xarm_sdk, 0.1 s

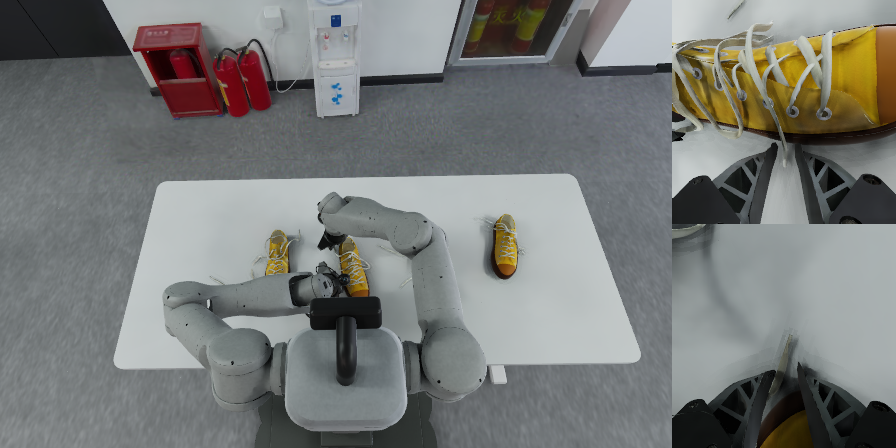R 484 30 15, 6 6 -100, 67 -74 -1, 25. L 348 14 19, 44 -31 -84, -88 -32 -35, 20. Camera -129 1 1268, 49 2 -87, -1 -100 -2
right.set_servo_cartesian([483.5, 30.2, 14.7, -179.6, -4.9, 42.3])
right.set_gripper_position(262)
left.set_servo_cartesian([347.9, 14.3, 18.9, -157.7, -24.2, -79.9])
left.set_gripper_position(211)

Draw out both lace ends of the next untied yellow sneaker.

right.set_servo_cartesian([483.5, 29.9, 10.7, -179.6, -4.9, 42.3])
right.set_gripper_position(0)
left.set_servo_cartesian([347.6, 14.0, 19.1, -158.1, -24.1, -79.8])
left.set_gripper_position(0)
